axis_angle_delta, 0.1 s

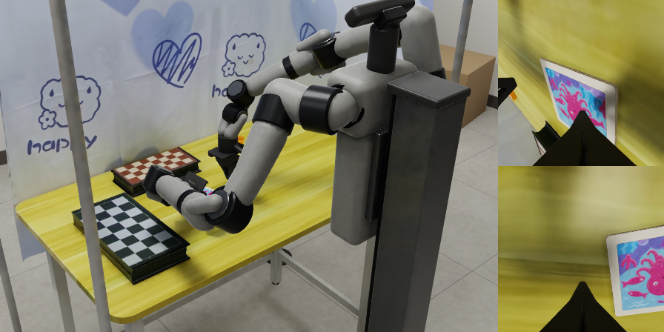R 445 61 46, 0 0 -100, -8 100 0, 0. L 410 182 30, 28 -67 -69, -7 70 -71, 0. Camera -818 1024 969, 67 -55 -49, -64 -77 0

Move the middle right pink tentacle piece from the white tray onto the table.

right position: 0.0 0.1 0.0; rotation: 0.45 0.21 0.87 0.1
left position: 0.2 0.2 -0.6; rotation: 0.58 0.54 -0.61 0.5
